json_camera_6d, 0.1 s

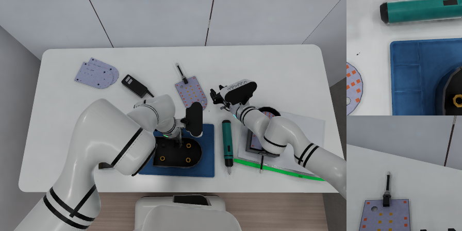R 164 -94 836, -28 -45 85, 91 -40 9, 29. L 27 81 826, 22 28 94, -4 96 -27, 23. Camera 852, -3 -28 -96
{"right": {"position": [0.164, -0.094, 0.836], "rotation": [-0.302, -0.797, -0.524, 0.910, -0.405, 0.090], "gripper": 0.029}, "left": {"position": [0.027, 0.081, 0.826], "rotation": [0.974, -0.024, -0.226, -0.040, 0.961, -0.273], "gripper": 0.023}}

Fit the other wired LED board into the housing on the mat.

{"right": {"position": [0.164, -0.094, 0.836], "rotation": [-0.304, -0.796, -0.523, 0.910, -0.406, 0.089], "gripper": 0.030}, "left": {"position": [0.027, 0.081, 0.826], "rotation": [0.974, -0.025, -0.226, -0.039, 0.961, -0.274], "gripper": 0.026}}
